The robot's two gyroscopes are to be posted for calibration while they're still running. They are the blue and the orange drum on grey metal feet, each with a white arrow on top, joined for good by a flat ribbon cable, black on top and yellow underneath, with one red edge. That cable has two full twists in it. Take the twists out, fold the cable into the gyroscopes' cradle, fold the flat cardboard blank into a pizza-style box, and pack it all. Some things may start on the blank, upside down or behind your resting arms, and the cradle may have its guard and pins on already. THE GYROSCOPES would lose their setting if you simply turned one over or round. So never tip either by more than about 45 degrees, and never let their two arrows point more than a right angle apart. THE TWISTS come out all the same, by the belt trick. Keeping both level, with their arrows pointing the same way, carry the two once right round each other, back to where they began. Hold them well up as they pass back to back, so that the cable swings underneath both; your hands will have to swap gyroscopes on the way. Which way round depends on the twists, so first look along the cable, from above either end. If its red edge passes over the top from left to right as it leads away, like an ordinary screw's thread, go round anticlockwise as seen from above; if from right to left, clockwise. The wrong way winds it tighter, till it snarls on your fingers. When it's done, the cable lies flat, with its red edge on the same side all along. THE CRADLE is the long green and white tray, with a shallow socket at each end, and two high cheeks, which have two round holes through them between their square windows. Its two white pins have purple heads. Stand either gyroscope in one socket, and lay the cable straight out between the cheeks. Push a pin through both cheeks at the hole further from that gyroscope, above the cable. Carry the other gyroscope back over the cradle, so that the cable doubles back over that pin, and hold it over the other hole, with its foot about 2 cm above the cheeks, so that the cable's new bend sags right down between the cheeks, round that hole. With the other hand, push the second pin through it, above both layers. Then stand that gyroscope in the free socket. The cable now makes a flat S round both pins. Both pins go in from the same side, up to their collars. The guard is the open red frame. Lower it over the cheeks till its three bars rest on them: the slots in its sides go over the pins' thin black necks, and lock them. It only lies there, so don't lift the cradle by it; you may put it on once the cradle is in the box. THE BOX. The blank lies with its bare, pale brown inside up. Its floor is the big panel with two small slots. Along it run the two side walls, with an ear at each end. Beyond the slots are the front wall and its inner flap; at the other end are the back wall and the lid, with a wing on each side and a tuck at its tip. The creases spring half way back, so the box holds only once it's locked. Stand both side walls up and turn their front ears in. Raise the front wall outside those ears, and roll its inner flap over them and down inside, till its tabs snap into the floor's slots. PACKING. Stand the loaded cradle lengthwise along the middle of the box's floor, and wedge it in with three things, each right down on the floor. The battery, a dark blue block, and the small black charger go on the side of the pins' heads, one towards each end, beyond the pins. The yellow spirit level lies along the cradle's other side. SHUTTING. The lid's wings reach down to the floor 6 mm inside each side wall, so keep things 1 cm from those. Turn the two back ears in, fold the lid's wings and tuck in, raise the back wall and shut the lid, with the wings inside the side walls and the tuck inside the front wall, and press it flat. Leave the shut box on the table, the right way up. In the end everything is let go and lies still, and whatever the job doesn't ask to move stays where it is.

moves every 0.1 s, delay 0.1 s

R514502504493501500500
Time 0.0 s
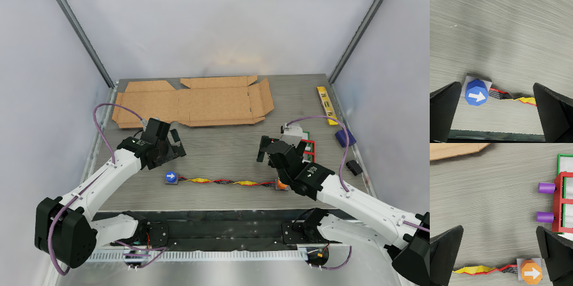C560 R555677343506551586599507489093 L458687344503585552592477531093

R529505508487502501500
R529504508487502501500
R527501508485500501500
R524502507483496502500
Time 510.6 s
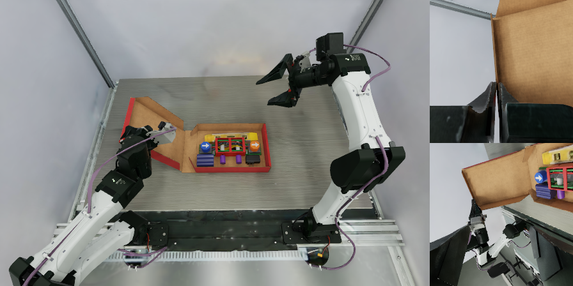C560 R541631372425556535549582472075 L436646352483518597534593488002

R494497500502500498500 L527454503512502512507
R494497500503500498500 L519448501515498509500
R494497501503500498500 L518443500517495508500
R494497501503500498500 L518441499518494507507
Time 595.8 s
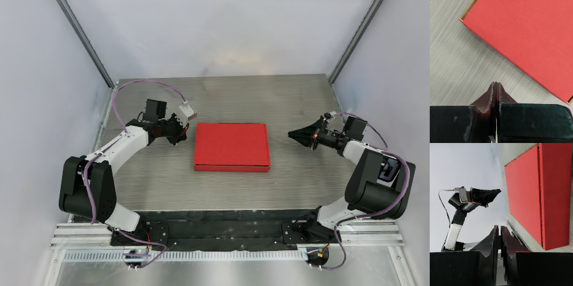C560 R572674360421521557516598486001 L471681368559568543558502418000

L489498483494501502500
L490505484493501503500
L491502489496500502500
L491501491497500502500
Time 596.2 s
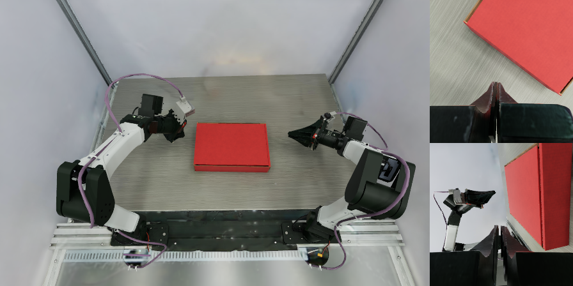C560 R572674360421521557516598486001 L471681365559570540557500418000

L491500493
L491500493
L492500493
L492500493
L492500493
L492500493
L492500493
L492499494
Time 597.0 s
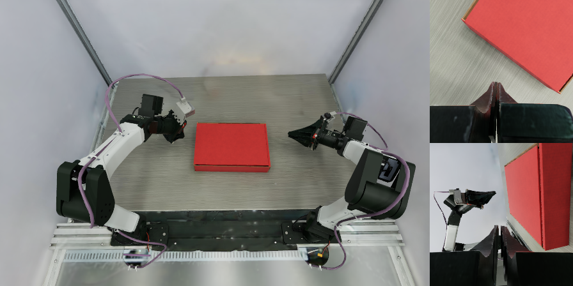C560 R572674360421521557516598486001 L470681364559571539556499417000

L493498496
L496497497
L499497499
L499497499
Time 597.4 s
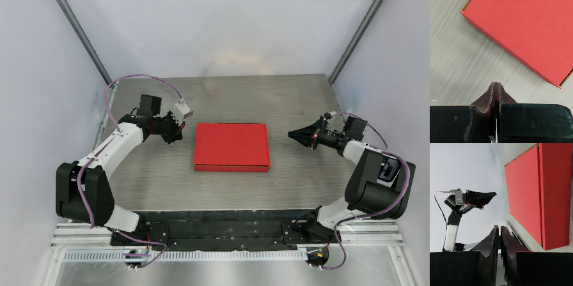C560 R572674360421521557516598486001 L469682363558572539557498418000

L499497499
L499497499
L499497499
L499497500
L499497500
L499497500
L499498500
L499498500
R500496500500500500519 L497493500500500500520
R500493500500500500519 L494488500500500500520
R500489500500500500534 L492483500501500499538
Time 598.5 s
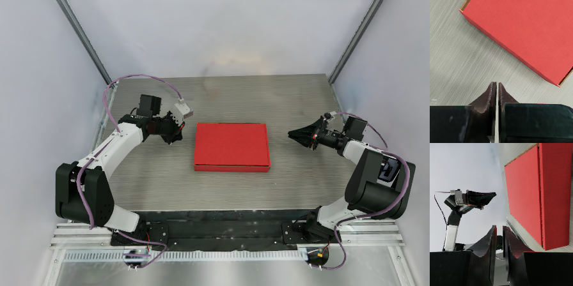C560 R572674360420521557516598485019 L468681363557573538557498418019

R500485500500500500521 L492479502502500499522
R500481501501500499534 L493478500501501499534
R500479500502500499521 L494479500501501499521
R500479500502500499535 L494480499500501499534
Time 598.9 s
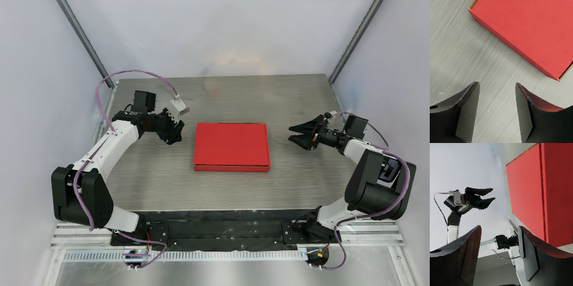C560 R572671360420522556515598484063 L465675364558572540557499418062

R500480499502500499521 L493482498500501500521
R500484500502500499514 L495486498499501500514
R500488499 L498490498
R500490499 L500495498
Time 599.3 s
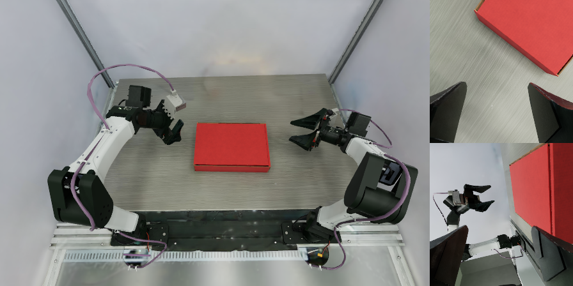C560 R572669360420522556515598484080 L464672364557572539557499418079

R500491500 L500497498
R500491500 L501497499
R500491500 L501496501
R500491500 L501496501
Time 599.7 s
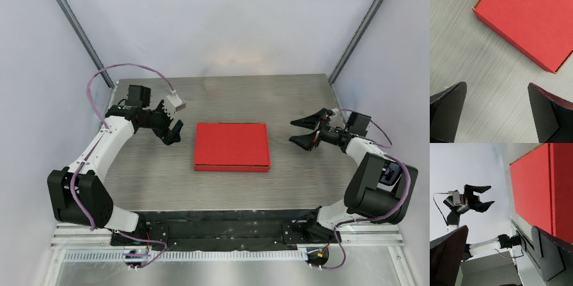C560 R572669360420522556515597483080 L464672363557572538557498418079

R500491500 L501496501
R500491500 L501496501
R500491500 L501496501
R501492500 L501496501
R501494501 L501496502
R501498500 L501496501
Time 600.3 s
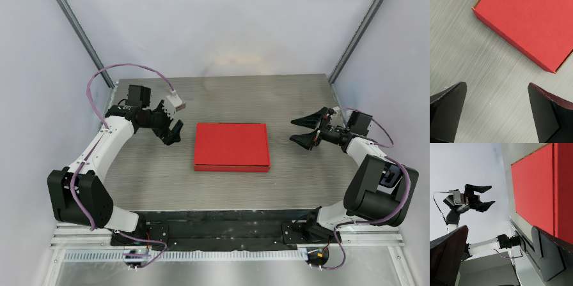C560 R572666360421521557516598486080 L464672363558572538557498418079

L500497501
L500498501
L500498501
L500498501
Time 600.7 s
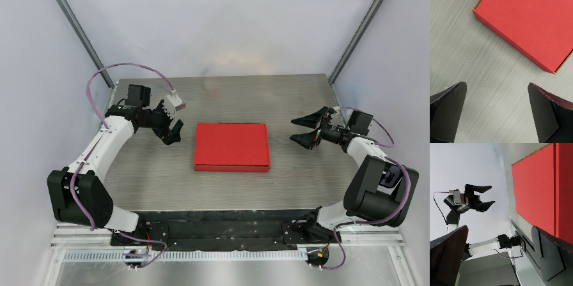C560 R572666360420521557516598485080 L464671363558572538557498418079

L500498501
L500498501
L500498501
hold
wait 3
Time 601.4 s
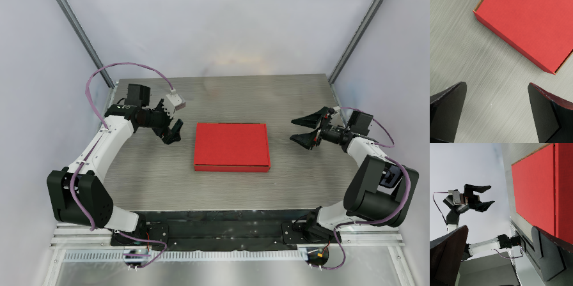C560 R572666360421521557516598486080 L464671363558572538557498418079

hold
hold
hold
hold
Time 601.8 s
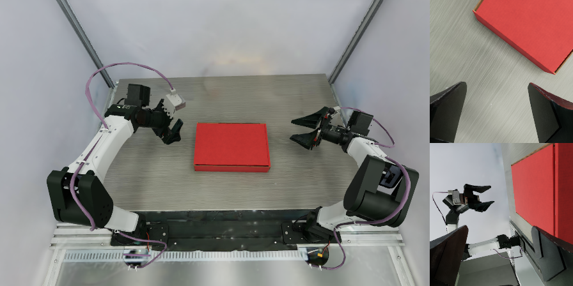C560 R572666360421521557516598486080 L464671363558572538557498418079

hold
hold
hold
hold
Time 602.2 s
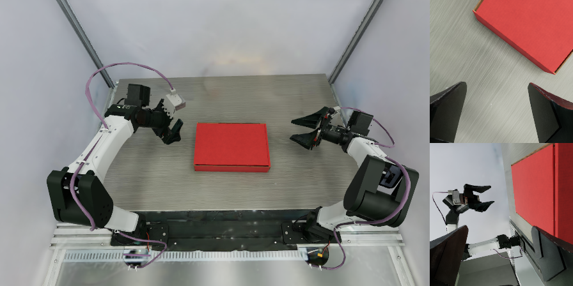C560 R572666360421521557516598486080 L464671363558572538557498418079

hold
hold
hold
hold
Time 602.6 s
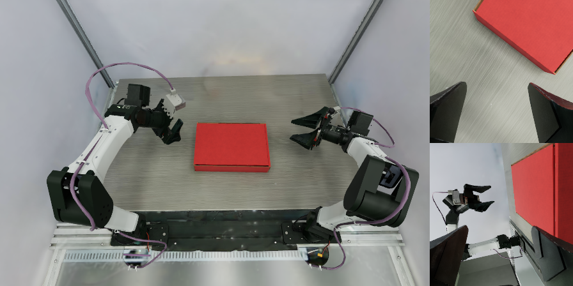C560 R572666360421521557516598486080 L464671363558572538557498418079

done
